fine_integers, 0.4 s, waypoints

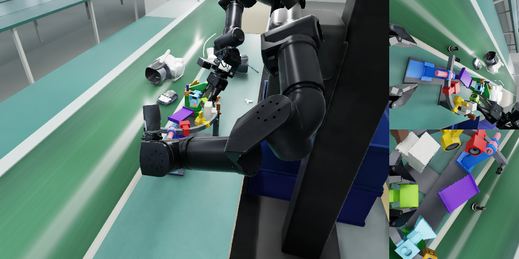R 293 -105 162, 39 32 -86, 64 -77 0, 38. L 359 301 201, 26 -79 -55, -94 -33 3, 64. Camera 52 989 788, 21 -79 -57, -97 -26 0
29278,-10535,16170,-26983,-9846,-7322,3785,35907,30115,20128,19369,-13443,10076,6353

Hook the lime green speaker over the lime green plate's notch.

29200,-10648,16152,-26989,-9829,-7326,4812,35918,30123,20145,19361,-13453,10080,6354
